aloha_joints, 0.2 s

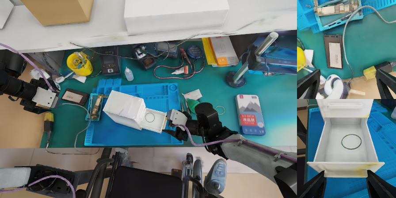R joints 37 115 51 26 -39 -26, 293 -40 68, 10 87 -48, 99 -12 -1, 55. L joints 11 90 74 -68 9 109, 299 432 165, 13 -14 -98, -98 12 -15, 80. Camera 141 -45 698, 37 15 -92, 17 -98 -9
[0.197, 1.578, 1.296, -1.181, 0.160, 1.895, 0.89, 0.654, 2.011, 0.883, 0.456, -0.676, -0.450, 0.61]

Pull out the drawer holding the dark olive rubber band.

[0.197, 1.578, 1.296, -1.182, 0.160, 1.896, 0.90, 0.654, 2.011, 0.883, 0.456, -0.676, -0.450, 0.54]
